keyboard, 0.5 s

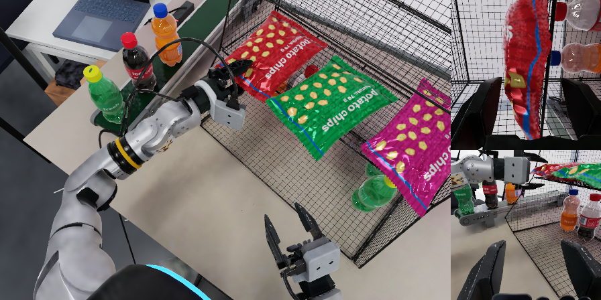R 99 504 125, -37 0 93, 93 1 37, 53. L 41 460 390, 79 9 61, -6 100 -7, 53. Camera 684, 0 90 44, 100 0 0

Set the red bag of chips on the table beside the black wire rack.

L> x17
